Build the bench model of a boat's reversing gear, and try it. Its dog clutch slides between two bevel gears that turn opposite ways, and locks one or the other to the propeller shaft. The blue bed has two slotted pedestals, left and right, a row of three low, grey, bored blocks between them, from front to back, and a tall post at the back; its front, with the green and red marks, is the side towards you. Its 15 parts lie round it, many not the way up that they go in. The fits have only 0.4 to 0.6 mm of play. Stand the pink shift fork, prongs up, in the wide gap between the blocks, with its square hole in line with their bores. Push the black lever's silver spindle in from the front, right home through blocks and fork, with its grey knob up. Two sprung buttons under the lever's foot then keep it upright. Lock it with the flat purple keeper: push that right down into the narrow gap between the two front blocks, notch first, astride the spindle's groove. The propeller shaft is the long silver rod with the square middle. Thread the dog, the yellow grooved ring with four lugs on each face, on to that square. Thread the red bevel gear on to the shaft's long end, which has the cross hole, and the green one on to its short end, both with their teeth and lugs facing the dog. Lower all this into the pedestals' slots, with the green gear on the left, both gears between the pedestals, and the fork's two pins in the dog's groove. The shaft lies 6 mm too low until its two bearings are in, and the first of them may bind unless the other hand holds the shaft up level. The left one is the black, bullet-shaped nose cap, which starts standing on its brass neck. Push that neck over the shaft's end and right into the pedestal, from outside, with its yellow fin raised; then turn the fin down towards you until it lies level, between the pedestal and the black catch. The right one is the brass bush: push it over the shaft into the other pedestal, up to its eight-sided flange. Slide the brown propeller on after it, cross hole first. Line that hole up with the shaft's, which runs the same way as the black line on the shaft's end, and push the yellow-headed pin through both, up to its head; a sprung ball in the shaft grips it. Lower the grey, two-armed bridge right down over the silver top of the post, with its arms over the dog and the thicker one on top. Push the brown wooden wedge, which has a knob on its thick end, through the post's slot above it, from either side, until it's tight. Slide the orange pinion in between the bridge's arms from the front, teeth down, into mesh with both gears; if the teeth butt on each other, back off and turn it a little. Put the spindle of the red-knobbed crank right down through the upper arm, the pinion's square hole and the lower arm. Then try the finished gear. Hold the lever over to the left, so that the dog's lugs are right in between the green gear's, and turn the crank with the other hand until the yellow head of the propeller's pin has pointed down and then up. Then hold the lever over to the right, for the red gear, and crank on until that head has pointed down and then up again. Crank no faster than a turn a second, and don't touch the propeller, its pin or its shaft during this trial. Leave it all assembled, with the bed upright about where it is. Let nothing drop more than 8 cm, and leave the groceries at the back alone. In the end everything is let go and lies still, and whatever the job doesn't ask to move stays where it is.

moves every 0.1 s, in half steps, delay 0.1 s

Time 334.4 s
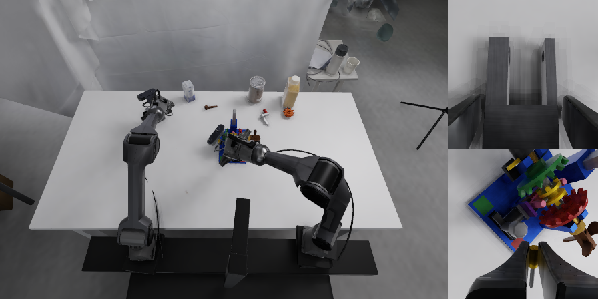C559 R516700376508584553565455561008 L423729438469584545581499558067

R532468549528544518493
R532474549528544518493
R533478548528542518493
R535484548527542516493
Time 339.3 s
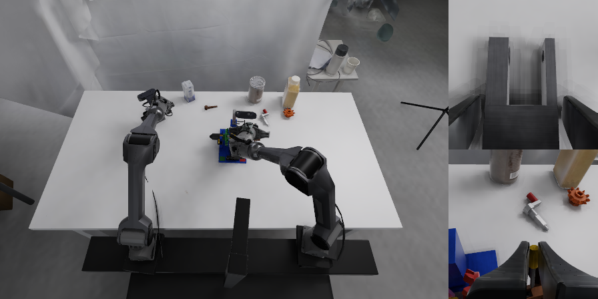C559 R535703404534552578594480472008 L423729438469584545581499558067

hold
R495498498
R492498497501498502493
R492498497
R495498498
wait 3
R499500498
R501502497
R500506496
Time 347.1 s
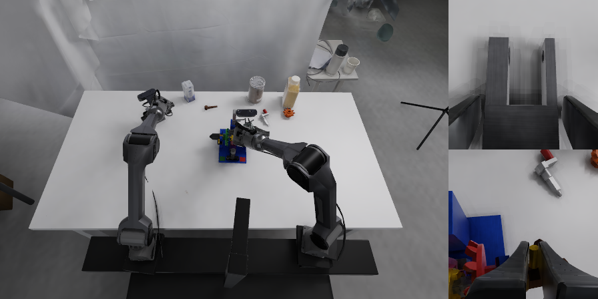C559 R535711401528575560596480481008 L423729438469584545581499558067

R499506494 L500500500500500500460
R497506495 L500500500500500500460
R500506496 L500500500500500500460
R500506496 L500500500500500500460
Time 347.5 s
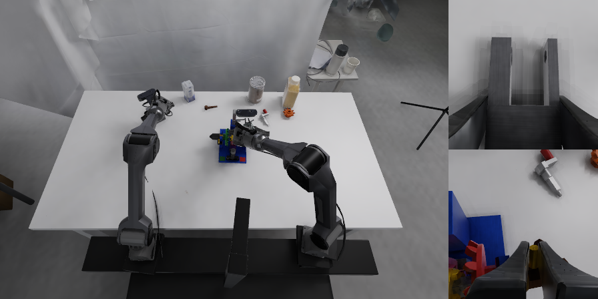C559 R535711401528575560596480481008 L423729438468584545581499558053

R500506496
R500506496
R500504496
R501504497
R499504498 L501480497499498498490
R498504496 L501462493
R501504497497500499514 L512444492498504501490
R501504497497500499507 L522426496502512504490
R504500505497502497500 L529410506509526511490
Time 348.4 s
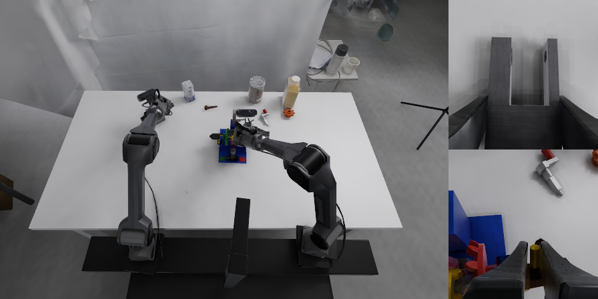C559 R534711401526575560597481482017 L423726436469585542582502557053

R513496514496504495500 L537404514515536517490
R511486524496504495500 L543412511516542521490
R511478533 L543416511517546523490
R510458537 L547418507516546521490
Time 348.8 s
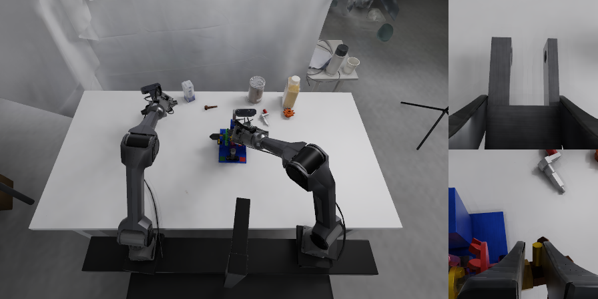C559 R534712401528578557596479482015 L429716436471580552592508539053

R509438542506500499500 L550418503516546521490
R512426541512490503500 L555420499517548518490
R517424536517480508500 L558422497517548518490
R515428524521472517500 L559426495517548518490
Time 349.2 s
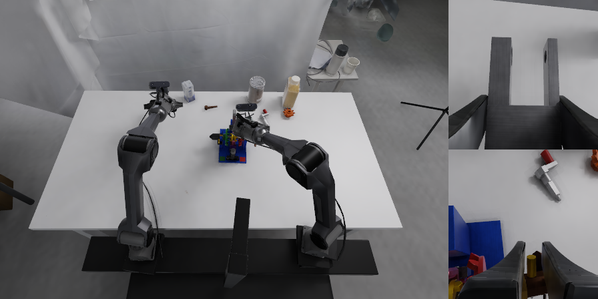C559 R536707404527578556596479483015 L436709434476576560597516519053

R511432515526464523500 L560428492517548518490
R506434504528462527500 L563432489517548518490
R499430498529462529500 L564434486519548518490
R492426493529462530500 L567438482519548518490
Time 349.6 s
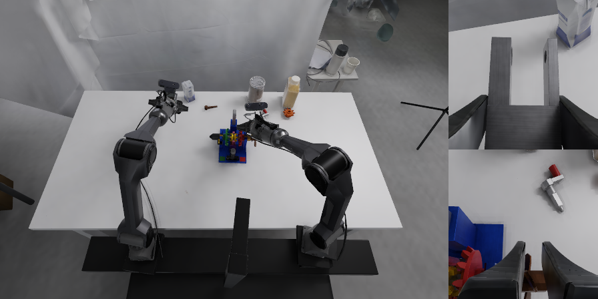C559 R539702403507576565600492498015 L445702431486571569596526494053

R487424486531462530500 L568440480519548518490
R483426477531462530522 L569444477519546518490
R479430470529460530522 L567446473521546517490
R473436462527458529511 L568450471521546517490
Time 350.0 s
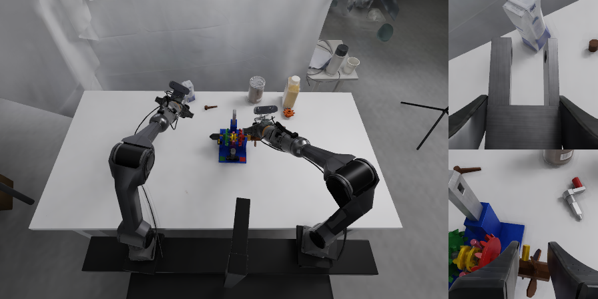C559 R538696397482568571598509516030 L455698427497567575589536471053

R470438454527458529500 L569452468520548515490
R465448443522458529500 L569454464522548514490
R464456435518456529500 L568456462523548516490
R459470426512454525500 L566460461521544512490
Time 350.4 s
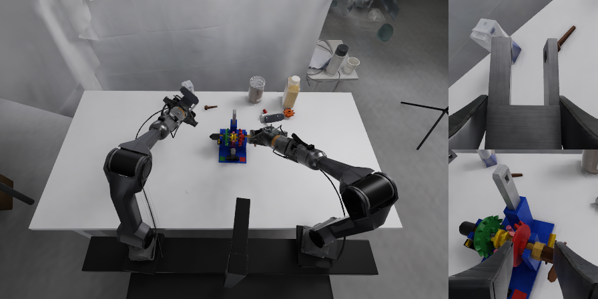C559 R534693387457557570590523537036 L465695420510562578574547452053

R460480424511456519500 L563464460521542512490
R469480442509466516500 L550466470519532507490
R471486443509468514500 L548468469518530505490
R472492438508466512500 L547470467519530507490
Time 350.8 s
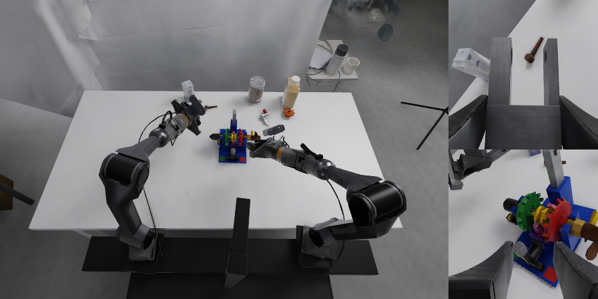C559 R529694374436550558576535554036 L473694413523559578558556441053

R473494436507466510500 L547470467519530507490
R473498433503466512500 L546472466519532507490
R474502430501466511500 L547472463518530505490
R474506430501466511500 L544474462518530505490
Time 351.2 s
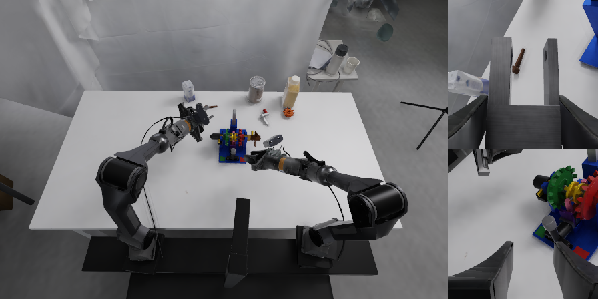C559 R526698361424548545564542564036 L479695407532557576543563435053

R477508427498466510500 L545476459518530505490
R479514426493466510500 L546478457519532507490
R482514427493468510500 L545478459518532505490
R485512434493472510500 L547482450520536506490
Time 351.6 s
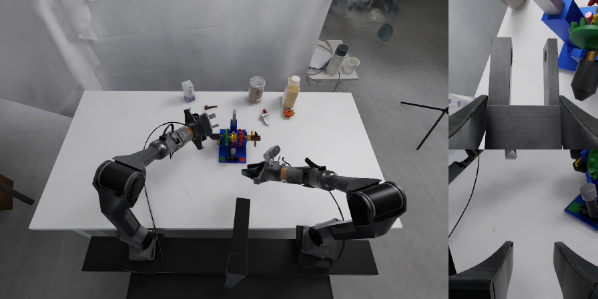C559 R523701350417546531553549569036 L485696400540555573529568433053

R487508442495474509500 L551486439521540508490
R490500465498482505500 L541482455518530505490
R493492485503488503500 L540484453517530503490
R495490498505492502500 L542486443517534503490
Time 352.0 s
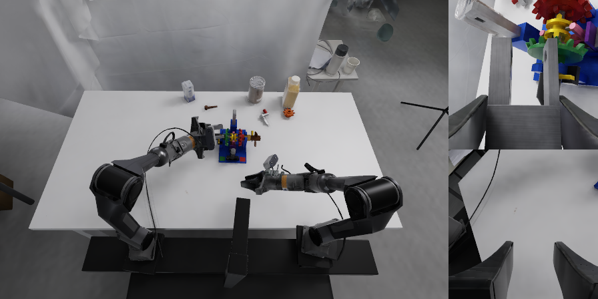C559 R522704341413544520544555571036 L490698391549554568511574433053

R496488502505494502500 L535484453516528501490
R496488502505494502500 L537488447517530503490
R495488503505494502500 L539492440517534503490
R495488504505496502500 L534490449515530500490
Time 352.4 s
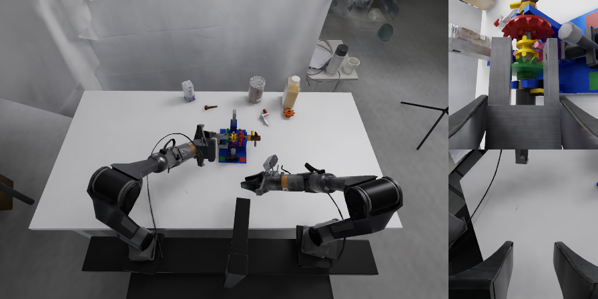C559 R522704340412544518543555572036 L496701381558554561494577437053

R497490508505498502500 L533492443515530500490
R498494505 L532494435516534501490
R499496503 L529492443514530502490
L529494438513532500490
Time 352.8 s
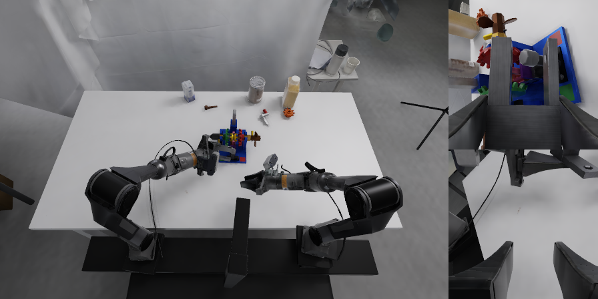C559 R522703340412543518542554573036 L499704372565554554482579442053

L528496432513534500490
L526496437513530499490
L523496441513528499490
L520492447510526498490
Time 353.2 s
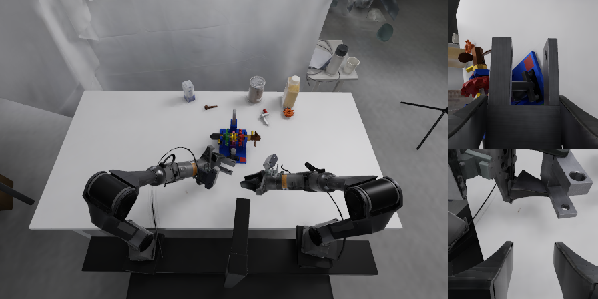C559 R522703340412543518541554573036 L502707361571555544469581450053

L517492450509524496490
L516490458509520496490
L516488464508516494490
L514486474506514495490
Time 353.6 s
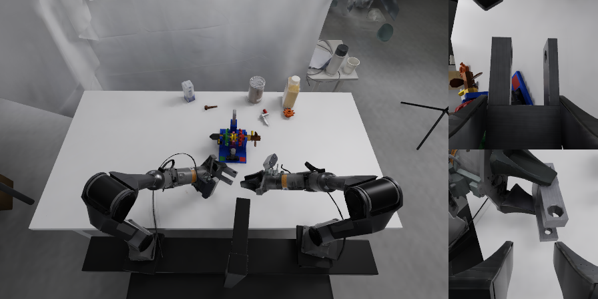C559 R522703340412543518541554574036 L503709353574556537461581456053

L512484479506512493490
L511484482504510494490
L511486482504508494490
L511486482504508494490
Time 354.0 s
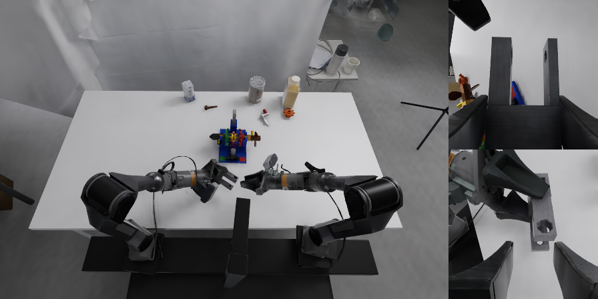C559 R522703340412543518541554574036 L504710349576556533457581460053

L510486482506508493490
L510482489505506491490
L511480495503504492490
L511478499503502492490
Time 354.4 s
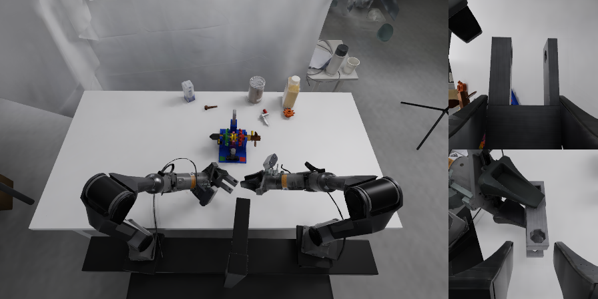C559 R522703340412543518541554574036 L504711347577556531456581462053

L509480500503502492490
L510480502503500492490
L510480502503500492490
L507482501501500493490
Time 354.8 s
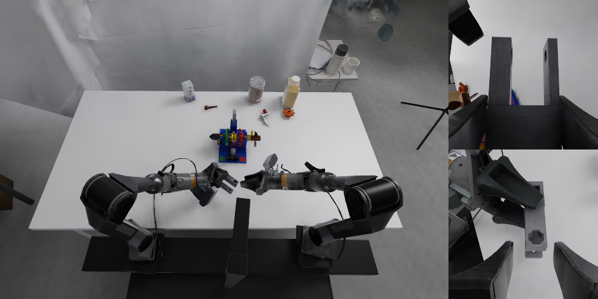C559 R522703340412543518541554574036 L504710346578555531456582463053

L505486502
L503492503
L502496504
L502498504
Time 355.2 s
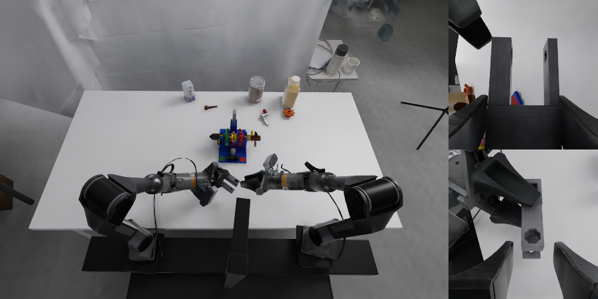C559 R522703340412543518541554574036 L505709346579554531458583463053

L500498504
L500498504
hold
hold
hold
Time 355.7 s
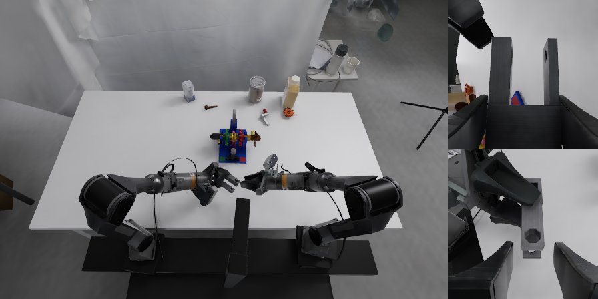C559 R522703340412543518541554574036 L505708346579553531458583463053

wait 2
R490502507
R478506515502502499500
R468512517
R465520516
R473522513
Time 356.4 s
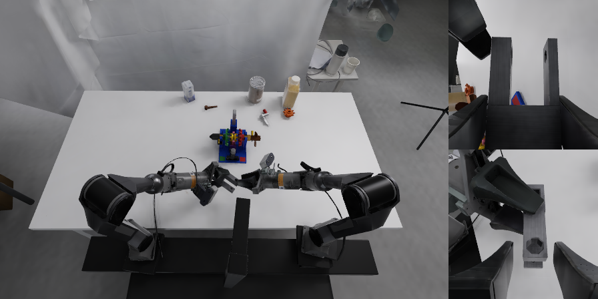C559 R517703342411542519541553574036 L505708346579553531458583463053

R478520510
R480518509
R482518508
R485516507
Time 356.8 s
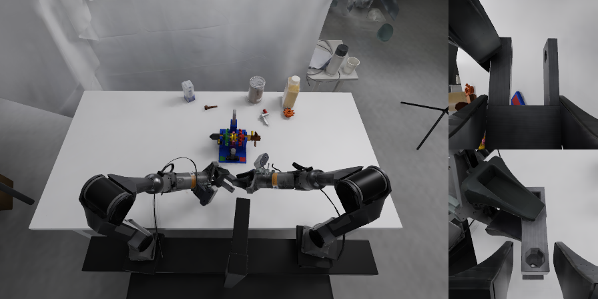C559 R514705343412542520542553574036 L505708346579553531458583463053

R489514505
R489514505
R493514499499498498500
R499512494
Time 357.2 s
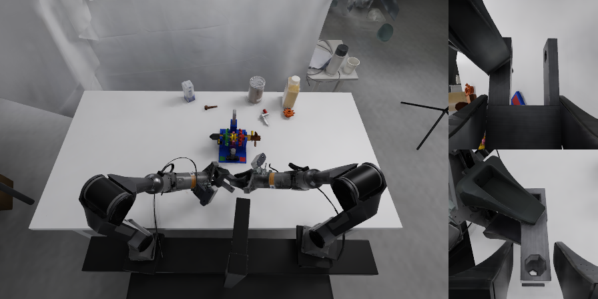C559 R512706343412542520542553574036 L505708346579553531458583463053

R501510493
R501508493
R501508493
R501508493
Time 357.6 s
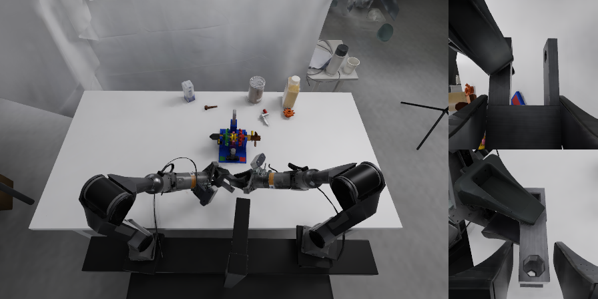C559 R512706343412543520542552575036 L505708346579553531458583463053

R501508493
R501508493
R499508494
R498506496
R499504498
hold
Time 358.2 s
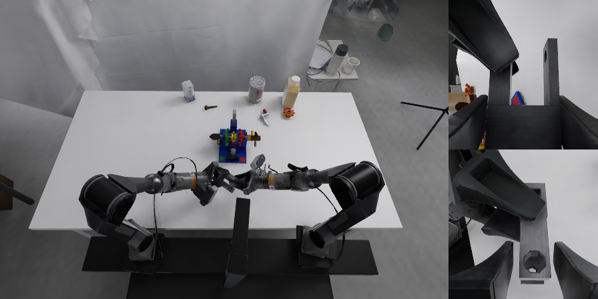C559 R512707343412543519542552574036 L505708346579553531458583463053

hold
hold
R500500500498498501464
R500500500500498500464
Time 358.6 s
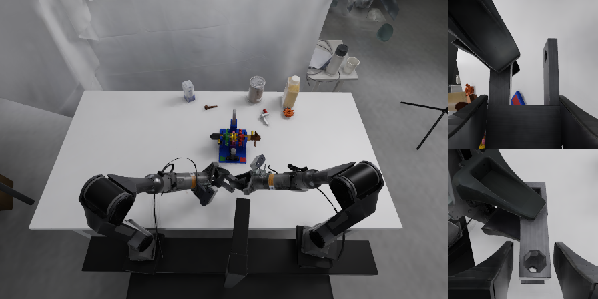C559 R512707343412543519541553574030 L505708346579553531458583463053

R499500498500498500477
R500498500500500500477
R500498500500500500477
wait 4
L500500500500500500514
L500500500500500500509
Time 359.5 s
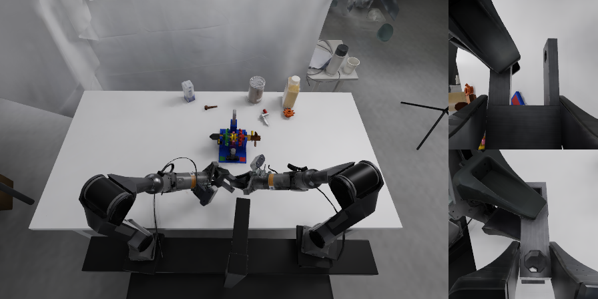C559 R512707343412543519541553574024 L505708346579553531458583463054

L500500500500500500506
R499496503 L497504499
L497504499
L497504499
L487496500498498501500
L473490499496496502500
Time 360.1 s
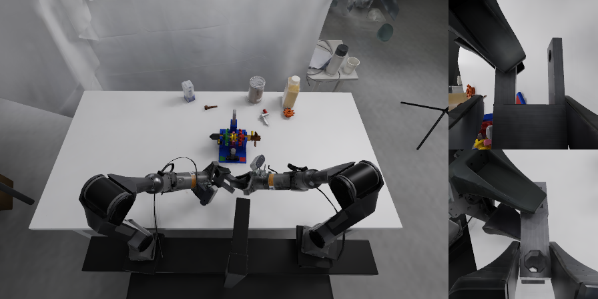C559 R512708342412544518541553574024 L505708346579552531459583463062

L459478497498494501500
L448470493498494501500
L457472522500484500500
L471476551499476498500
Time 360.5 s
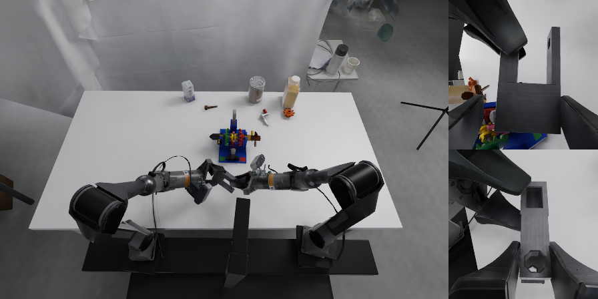C559 R512707342411543518541553574024 L500704347578553533460583462062

R502504499 L481480564501474497500
R499502512502502495490 L481474584505470496500
R495504522504502489490 L483472598506466495500
R493504523504502489490 L484470600506466495500
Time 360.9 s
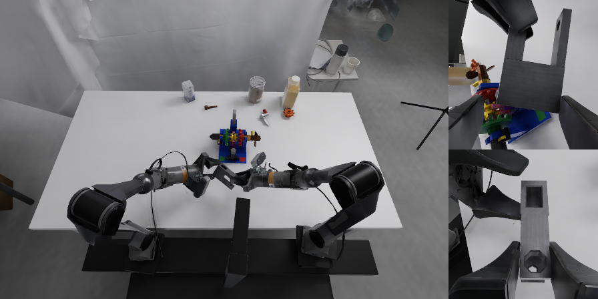C559 R512706348413543524545551573024 L497702356574552542467583456062

R492500535506506484490 L481468601506466495500
R488498545507510481490 L479466602506464493500
R487494552509512481490 L478466600505464491500
R488476569512518483490 L474484587499466494500
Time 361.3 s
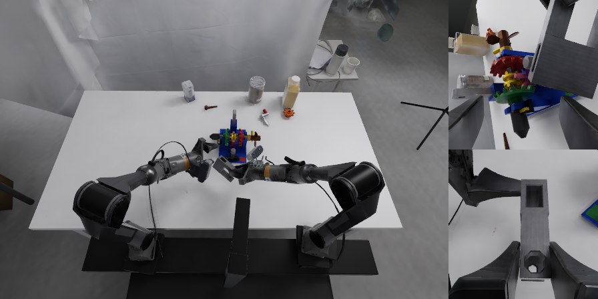C559 R511707354418550529553544573024 L495697369569547555477586454062

R488460585513524490490 L469502580497466497500
R490454588511528491490 L467506577495466498500
R492446587510530493490 L465508578493466499500
R496440586510532493490 L463508577490466498500
